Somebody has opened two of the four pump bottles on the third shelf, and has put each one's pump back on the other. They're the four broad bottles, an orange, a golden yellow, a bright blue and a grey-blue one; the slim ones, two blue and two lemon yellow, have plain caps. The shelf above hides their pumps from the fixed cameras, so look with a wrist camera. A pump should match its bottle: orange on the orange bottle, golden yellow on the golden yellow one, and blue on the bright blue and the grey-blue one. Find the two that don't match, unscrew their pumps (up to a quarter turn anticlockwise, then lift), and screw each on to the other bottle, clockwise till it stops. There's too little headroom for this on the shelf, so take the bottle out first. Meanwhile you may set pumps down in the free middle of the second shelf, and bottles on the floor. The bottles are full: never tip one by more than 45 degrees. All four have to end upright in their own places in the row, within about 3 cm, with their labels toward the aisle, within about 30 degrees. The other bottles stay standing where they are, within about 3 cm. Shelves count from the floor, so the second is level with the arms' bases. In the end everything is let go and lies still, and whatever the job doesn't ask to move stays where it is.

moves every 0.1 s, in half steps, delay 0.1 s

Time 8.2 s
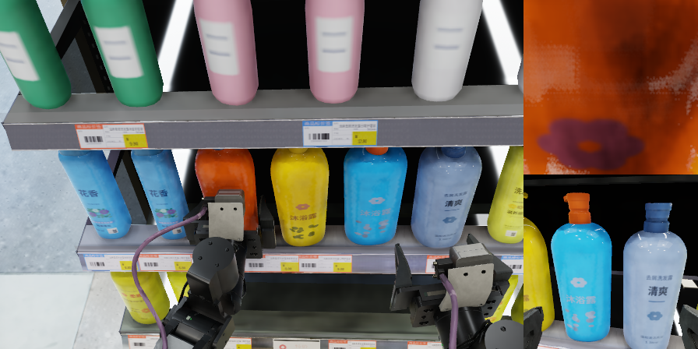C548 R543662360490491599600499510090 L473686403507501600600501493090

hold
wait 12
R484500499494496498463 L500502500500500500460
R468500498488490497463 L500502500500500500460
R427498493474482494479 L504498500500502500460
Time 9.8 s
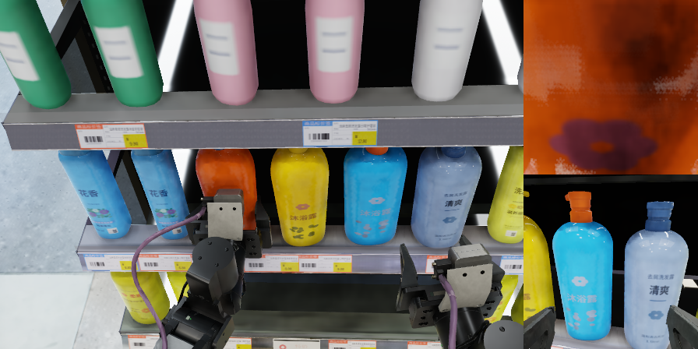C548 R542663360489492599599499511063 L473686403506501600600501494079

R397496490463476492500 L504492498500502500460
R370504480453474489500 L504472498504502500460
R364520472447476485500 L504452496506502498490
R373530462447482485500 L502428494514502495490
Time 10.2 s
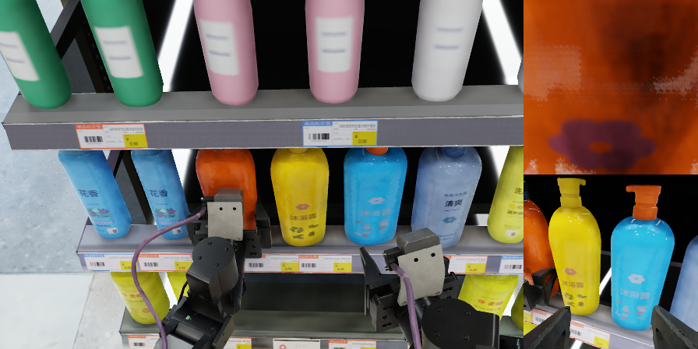C548 R519659357470513595595497530053 L473686403506502600600501494079

R389536457449488487500 L501404492523502491490
R428536462459492491500 L501404492527500490490
R458532471469496492500 L501406492527500488490
R497518482480500497500 L499406492529500488490
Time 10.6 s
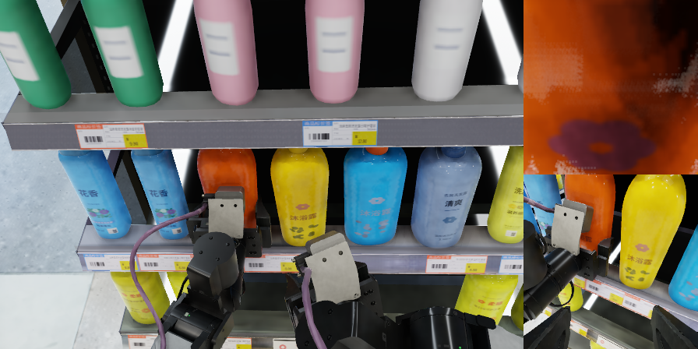C548 R501664352466535587592496538053 L473686403507505600600502493079

R507504492488502501500 L498406492529500488490
R506504496494502500500 L498406492529500488490
L498406492529500488490
L498406492529500488490
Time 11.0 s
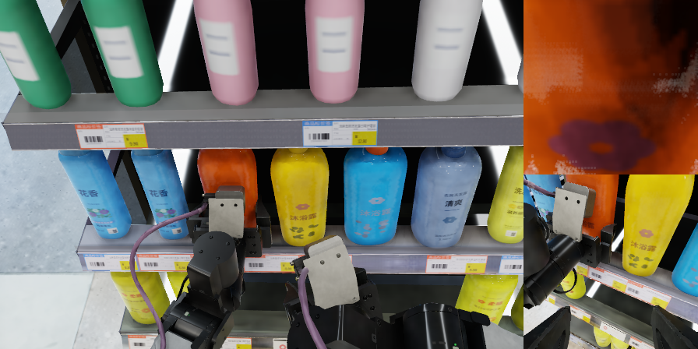C548 R502665350466538586593498538053 L473686404507506600600503493079

L496408492531500486490
L495410490531500484490
L495410490531500484490
L495418490527498484490
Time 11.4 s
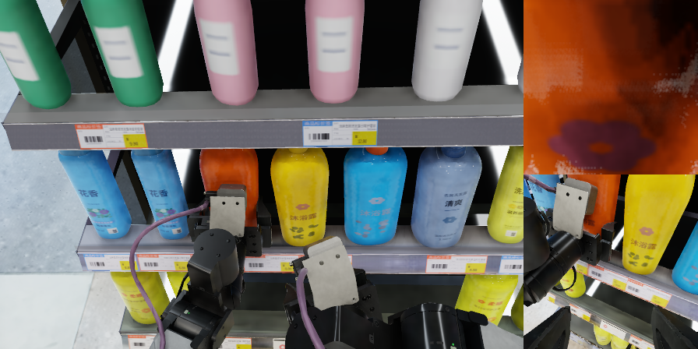C548 R502665350466539586593498537053 L473685404507506600600504493079

L493430490519498487490
L489462483498496492490
L482494475478492497490
L477508453462488500490
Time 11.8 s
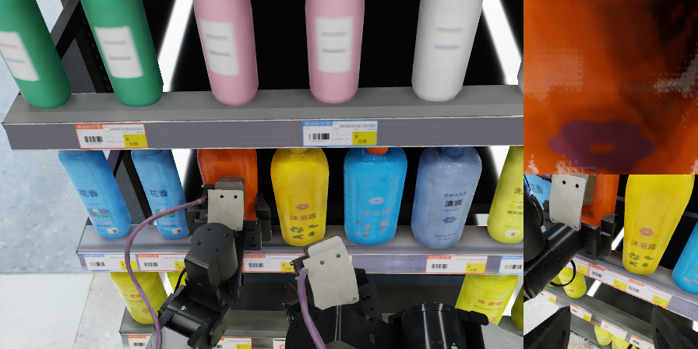C548 R502664350466539586593498537053 L473680403507507600600504493079

L472514438454486501490
L467512422456484501490
L461512416460480501490
L461522422482478495490
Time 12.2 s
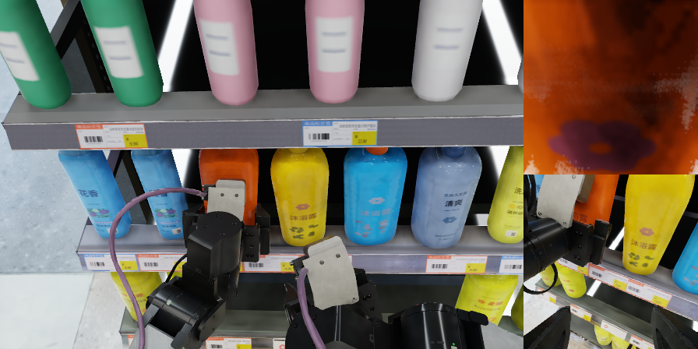C548 R501664350466539586593498537053 L472681392505533594599507492079

L464532434499476490490
L466552444519476489490
L469570452531476488490
L496578462535488488490
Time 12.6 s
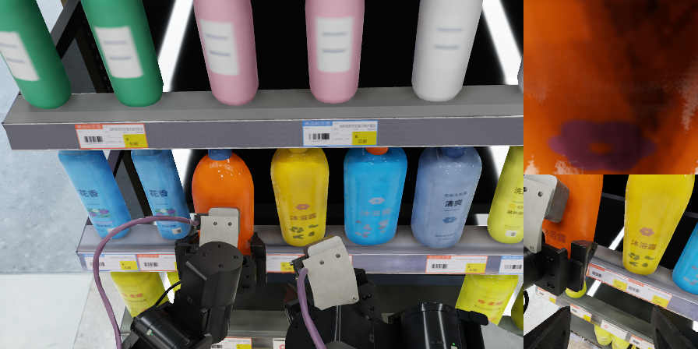C548 R501664350466539586593498537053 L471685381507532595600504492079

L522564469539500486490
L564536472541522477490
L594516472538538474490
L605504473534544474490
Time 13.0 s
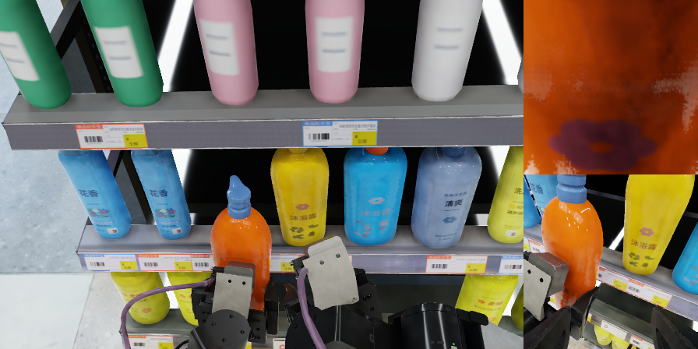C548 R501664350466539586593498537053 L481700371524518595597503475079

L607502473532546474490
L595502476529542476490
L581500477525536478490
L555492485519524481490
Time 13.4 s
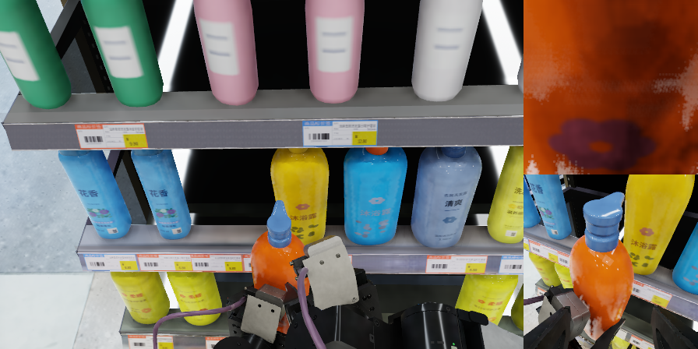C548 R501664350466539586593498537053 L496704367547507588588503453079

L533484490515516479490
L516480495511508479490
L506484500509504481490
L502494502507500486490
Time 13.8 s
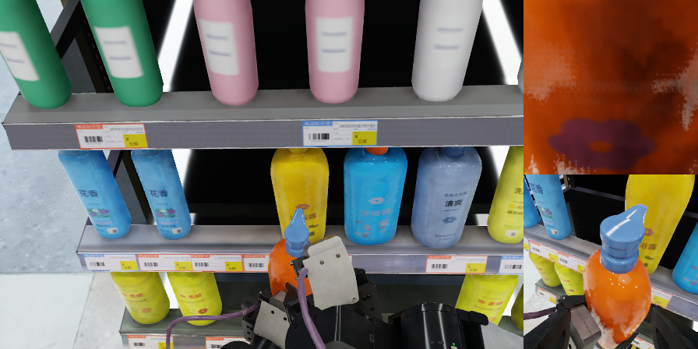C548 R501664350466539586593498537053 L500702366553502585585502447079

L502500502505500488490
L502502500503500488490
L502502502503500490490
L500494502503500490490
